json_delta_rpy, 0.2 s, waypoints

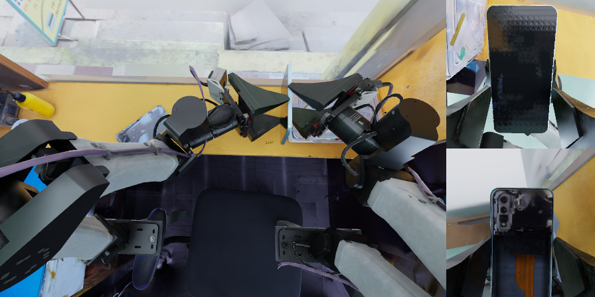R 314 -151 163, 75 64 -19, -18 -7 -98, 75. L 288 -117 166, 50 -87 -4, 19 6 98, 75. Camera 108 -19 578, 22 3 -97, 4 -100 -2

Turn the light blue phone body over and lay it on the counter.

{"right": {"position": {"x": 0.1, "y": -0.2, "z": -0.1}, "grip": 0.39}, "left": {"grip": 0.39}}
